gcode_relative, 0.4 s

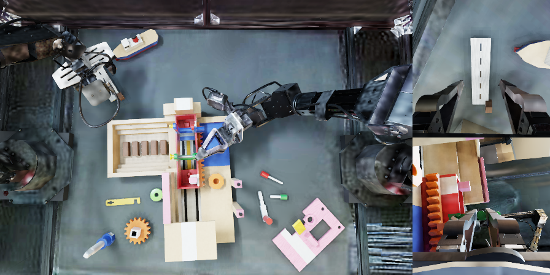R 32 9 125, -56 82 7, 13 0 99, 13. L 243 295 45, -2 -3 -100, 56 -83 1, 56. Camera 0 1 699, 12 0 -99, 1 -100 0

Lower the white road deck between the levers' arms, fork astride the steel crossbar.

T1 G91 G1 X0.0 Y0.0 Z0.0 A0.0 B0.0 C0.0 S0.0
T2 G91 G1 X0.1 Y-0.3 Z-11.7
